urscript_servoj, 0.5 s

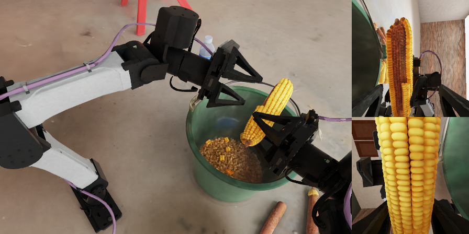R joints 40 110 94 12 -52 86, 327 107 365, -4 100 -5, 1 -5 -100, 46. L joints -6 77 76 -17 52 -71, 358 167 397, 50 -85 -19, 2 -20 98, 73. Camera 35 6 725, 40 48 -79, 77 -63 1
servoj([0.6927, 1.9118, 1.6331, 0.2070, -0.9089, 1.5035]) # right
rq_move(125) # right
servoj([-0.1118, 1.3357, 1.3212, -0.2926, 0.9009, -1.2433]) # left
rq_move(48) # left

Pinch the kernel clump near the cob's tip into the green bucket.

servoj([0.6942, 1.9097, 1.6324, 0.2121, -0.9131, 1.5044]) # right
rq_move(255) # right
servoj([-0.1238, 1.5156, 1.6604, -0.7649, 0.8587, -0.9499]) # left
rq_move(45) # left
